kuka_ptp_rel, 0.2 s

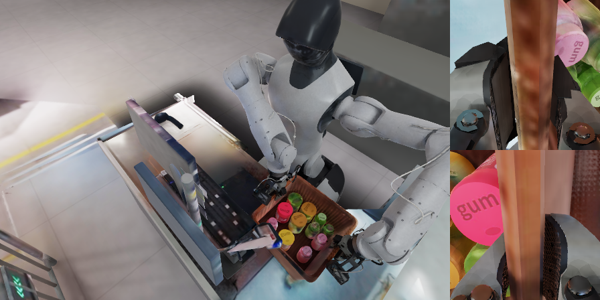R joints -141 107 143 -87 120 42 0, 330 154 151, 14 20 -97, -3 -98 -21, 14. L joints 114 24 -91 -91 -40 -12 -59, 342 437 152, -1 -32 -95, -2 -95 32, 12. Camera 838 386 1092, -44 -46 -77, -72 69 -1

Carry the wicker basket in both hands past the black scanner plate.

R: PTP_REL {A1 -0.13, A2 -0.25, A3 0.04, A4 -0.12, A5 -0.26, A6 -0.08, A7 -0.04}
R: GRIP(53.1)
L: PTP_REL {A1 0.02, A2 -0.11, A3 -0.09, A4 0.00, A5 0.30, A6 -0.21, A7 0.00}
L: GRIP(51.5)
